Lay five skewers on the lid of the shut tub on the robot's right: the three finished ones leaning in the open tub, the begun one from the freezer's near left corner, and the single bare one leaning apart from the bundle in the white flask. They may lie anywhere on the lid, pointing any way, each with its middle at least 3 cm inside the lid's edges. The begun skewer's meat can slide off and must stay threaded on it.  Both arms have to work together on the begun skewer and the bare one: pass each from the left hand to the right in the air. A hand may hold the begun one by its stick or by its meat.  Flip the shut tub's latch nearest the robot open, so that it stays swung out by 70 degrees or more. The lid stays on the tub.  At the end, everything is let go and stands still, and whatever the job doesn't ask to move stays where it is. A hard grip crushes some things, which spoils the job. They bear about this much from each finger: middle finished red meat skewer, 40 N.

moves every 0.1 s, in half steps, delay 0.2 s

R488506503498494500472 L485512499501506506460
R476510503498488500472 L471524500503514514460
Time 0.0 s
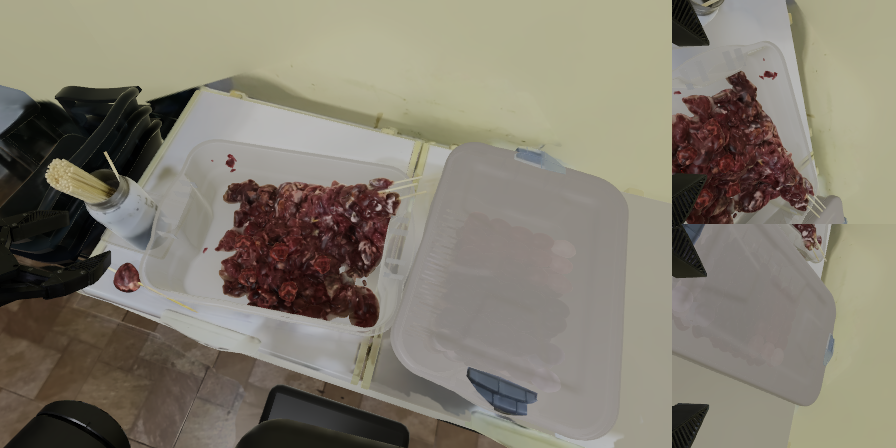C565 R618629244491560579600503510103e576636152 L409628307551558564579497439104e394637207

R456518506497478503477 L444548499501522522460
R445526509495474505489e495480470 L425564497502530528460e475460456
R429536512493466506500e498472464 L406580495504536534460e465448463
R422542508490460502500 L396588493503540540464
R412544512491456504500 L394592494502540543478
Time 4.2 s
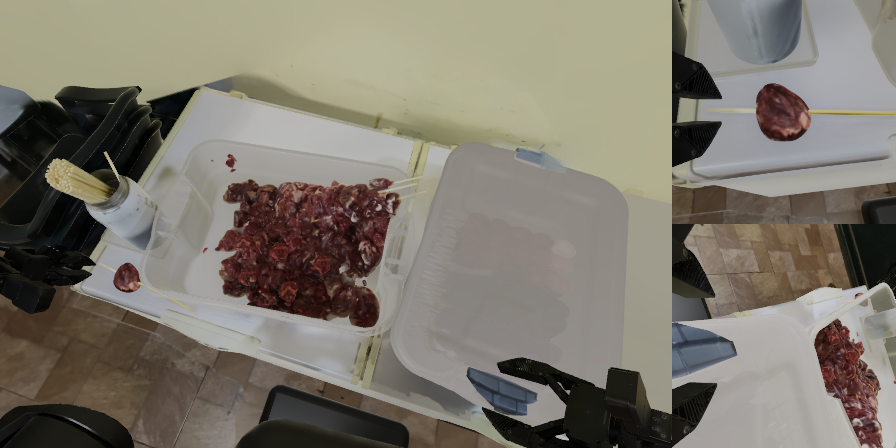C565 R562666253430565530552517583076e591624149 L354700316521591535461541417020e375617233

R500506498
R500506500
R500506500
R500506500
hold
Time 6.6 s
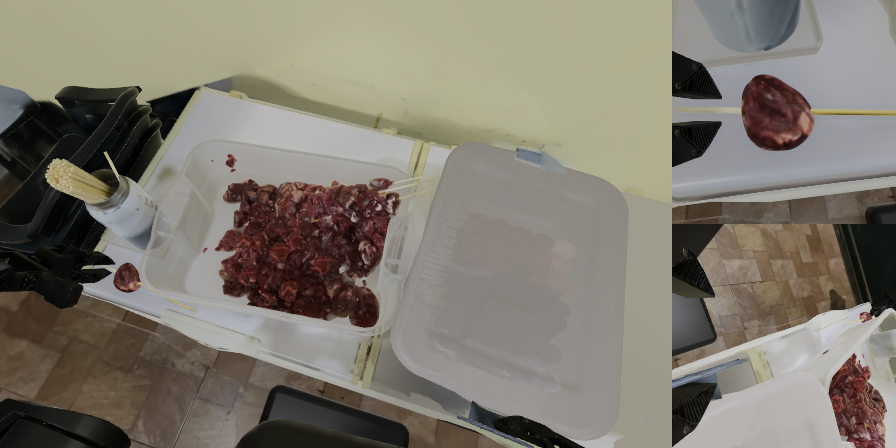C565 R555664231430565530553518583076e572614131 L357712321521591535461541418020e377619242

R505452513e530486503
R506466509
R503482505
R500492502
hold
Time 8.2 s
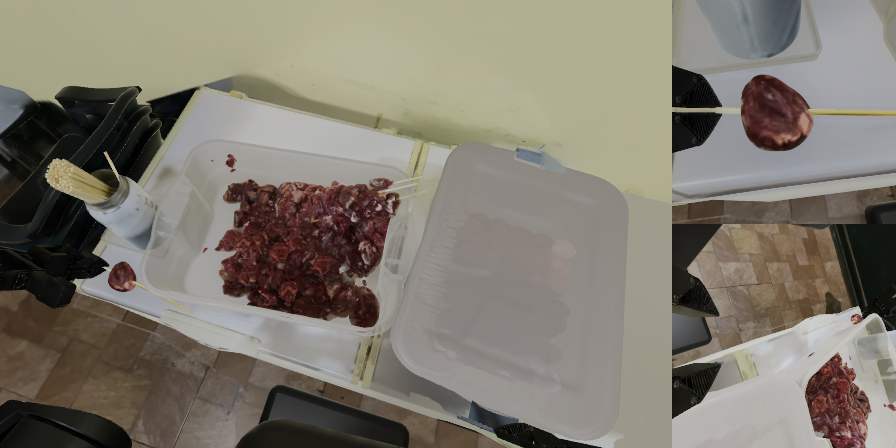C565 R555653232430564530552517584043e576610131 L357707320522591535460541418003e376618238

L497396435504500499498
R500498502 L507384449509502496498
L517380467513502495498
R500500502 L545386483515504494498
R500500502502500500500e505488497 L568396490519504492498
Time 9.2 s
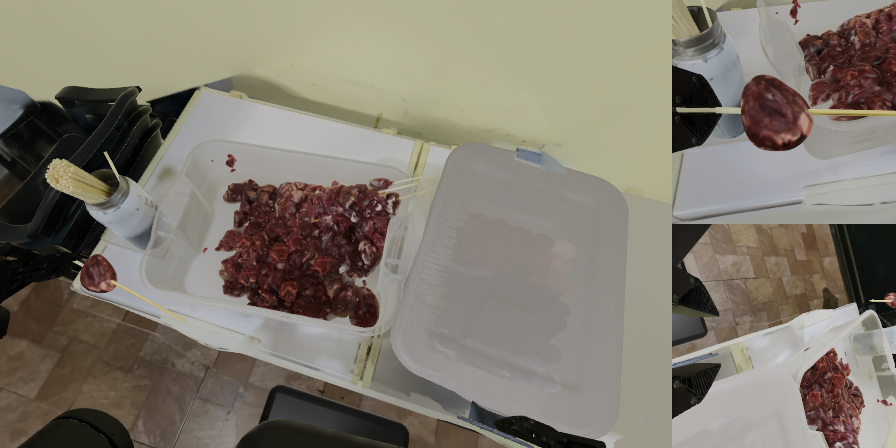C565 R556652236430563534553512584043e578610132 L379658307531579552463561429003e381620203

R490480599540502505500 L635472526518504490498
R490480605539502501500 L634474537518504490498e542542496
R488478608541502499500 L634474545519504492498
R486476608540500495500 L632478547517504492498
R488478606539500493500 L634478553516504490498
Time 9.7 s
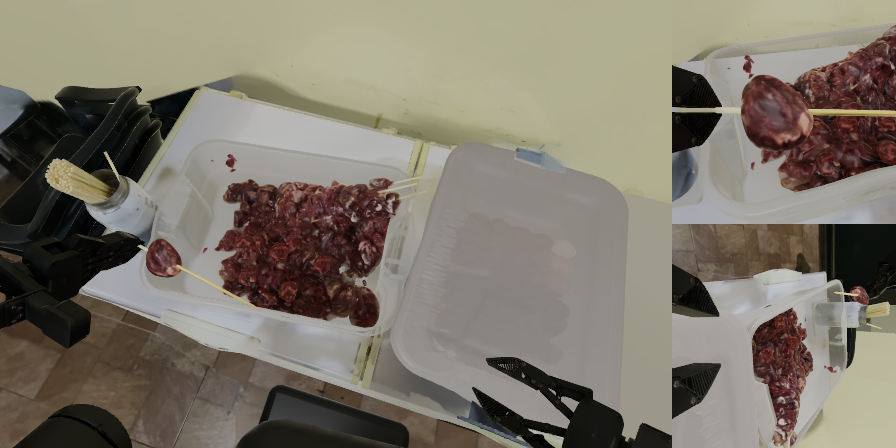C565 R554648259430547554555487583043e581622141 L411651314538568563467573440003e393632198

R488478608538500485500 L633480559516506490498
R486480608535500482500 L632478564516506490498
R484476606535500473500 L630480566516504490498
R486478608534500468500 L631480568516506490498e525534570
R481480603530500468500e525528589 L631480568514506491498e522528579
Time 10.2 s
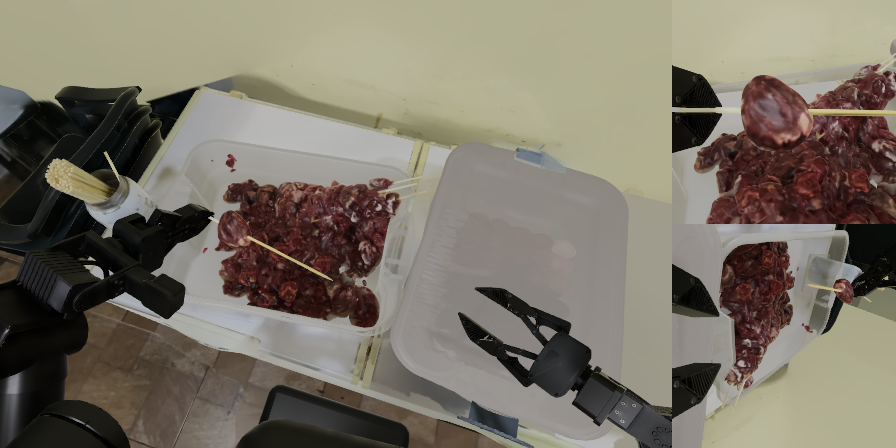C565 R552645287438537569552453572042e588633157 L442649328542558570470581450003e402643207

R480484601526500471500e516528589 L627484569513506493498
R473490586520500481500 L627484571513506493498
R472496574515500486500 L625482571515504492498
R470504565510498491500 L611480562513504493498
R467508561507498494500 L596484552511504493498e534508566
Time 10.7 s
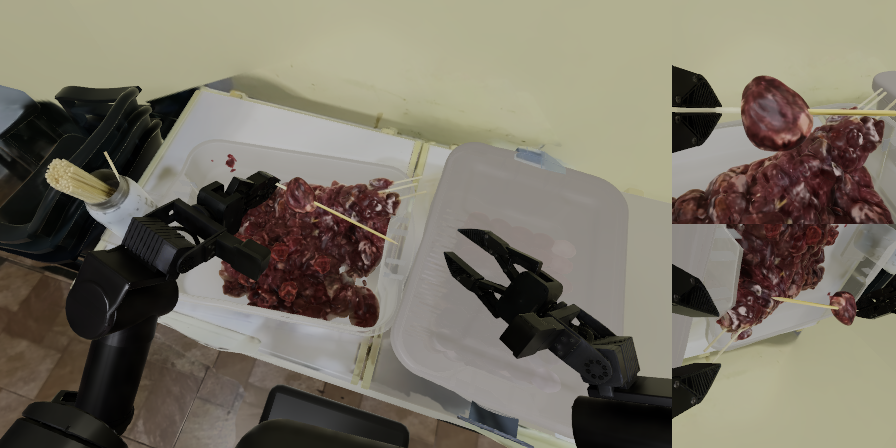C565 R549643311448535578537427558042e593639178 L472647345546548574474588459003e411650225

R466510555 L567486540509502494498e514500550
R464510549 L547494524506504499498
R474508537 L522496513
R479506525 L510496506
R489502513 L503498503
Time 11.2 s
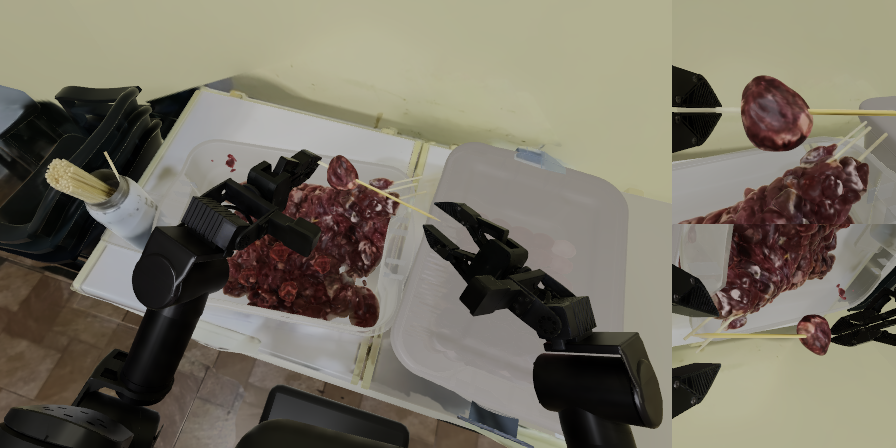C565 R542646325449535579533424555042e591643191 L489644355550541576477591466003e419653237

R495498503 L503500503e491496506
L503500503e491496506
L504500501
hold
hold
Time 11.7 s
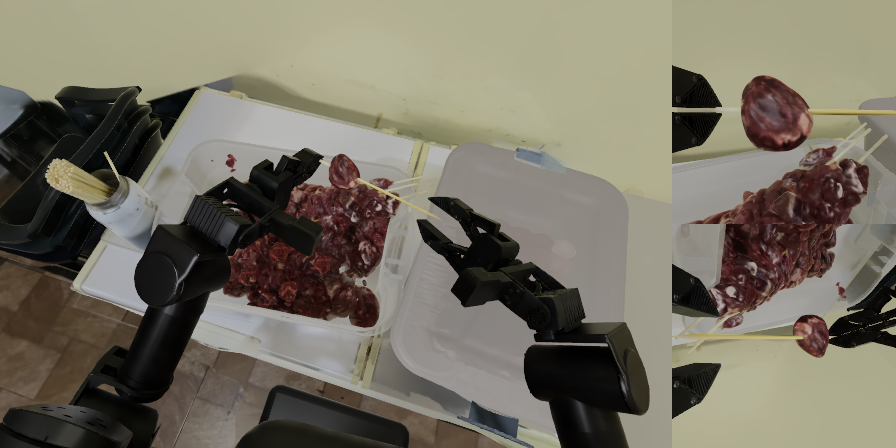C565 R541647327449535579533423555042e590644194 L490644355550541576477591466003e418652238

hold
hold
hold
R498502499500500500460
R495506497500500500460
R495504497500500500469
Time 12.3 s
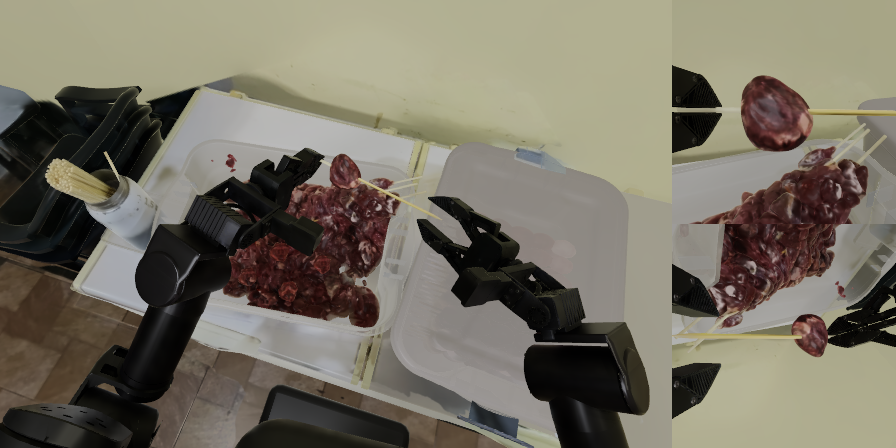C565 R540647328449534579533423555042e590644194 L490644355550541576477591466003e418652238

R497502497500500500488
hold
hold
hold
hold
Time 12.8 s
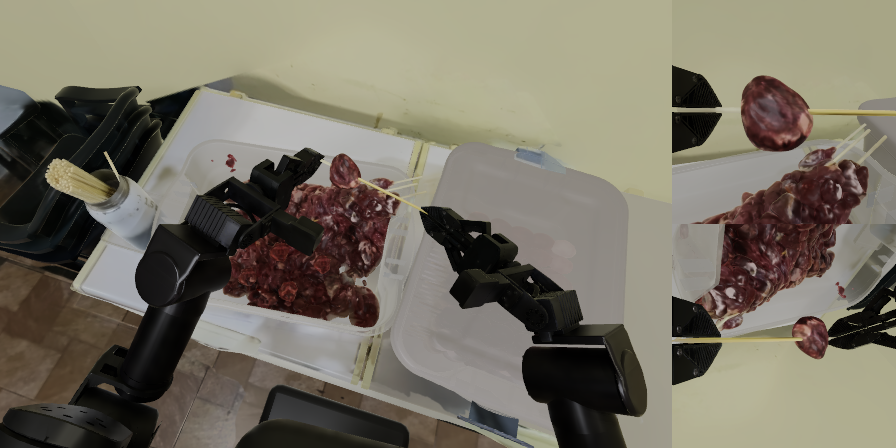C565 R540648327449534579534424555004e590644193 L490644355550541577477591467003e418652238

L500500500500500500523
L500500500500500500523
L491492486500500500518
L481484472500500500507
R511500487498500500497 L461476456503492493500
R521500477495502503497 L444474445505486486500
R544502459491502504497 L444490462510474473500e492496393
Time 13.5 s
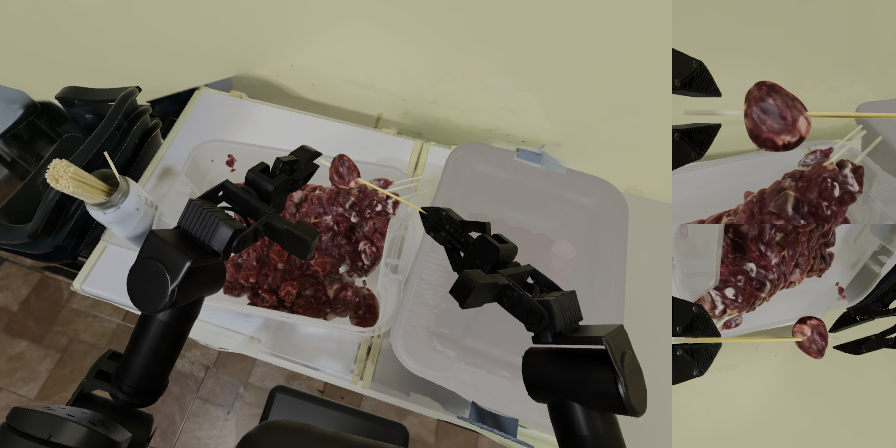C565 R540647326449534579534424555004e590643192 L488641352550539577478592467024e417652234

R557502444487502505497 L447506486514464462500e514498394
R576502429482506504497 L458522489511462460500
R582502419479506505497 L459522493511462460500
R587504414479506505497 L461520499513462458500e545498444
R590506411479506507497 L457522502513460458500e535498465
